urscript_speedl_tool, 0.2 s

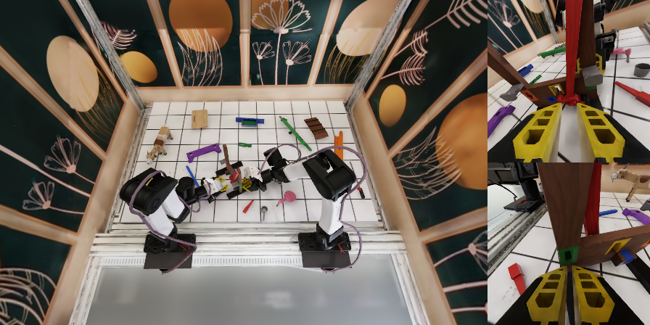R -10 906 413, -88 43 -20, -22 0 98, 5. L -94 881 414, 82 26 51, 44 28 -85, 17. Camera 951, -1 86 51, 100 1 0

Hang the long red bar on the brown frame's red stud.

speedl(in_tool([0.000, 0.000, 0.000, 0.00, 0.00, 0.00]), a=5) # right
rq_move(242) # right
speedl(in_tool([0.035, -0.081, -0.058, -0.07, -0.14, -0.27]), a=5) # left
rq_move(209) # left
